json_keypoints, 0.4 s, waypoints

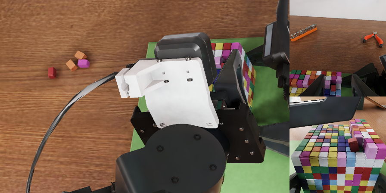R 326 10 28, -2 99 -14, 100 2 0, 81. L 325 20 106, 96 2 -27, 3 -100 6, 32. Camera 25 -203 698, 37 41 -83, 18 -91 -37
{"right": {"points": [329.1, -108.9, 44.2, 276.0, 8.8, 28.0, 376.5, 11.1, 27.9]}, "left": {"points": [209.2, 18.1, 138.2, 325.6, -5.7, 107.1, 323.8, 45.8, 104.2]}}

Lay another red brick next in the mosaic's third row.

{"right": {"points": [329.1, -108.9, 44.2, 277.0, 8.8, 28.1, 375.4, 11.1, 27.8]}, "left": {"points": [206.3, 22.9, 128.3, 321.5, -0.7, 93.0, 320.2, 50.8, 92.1]}}
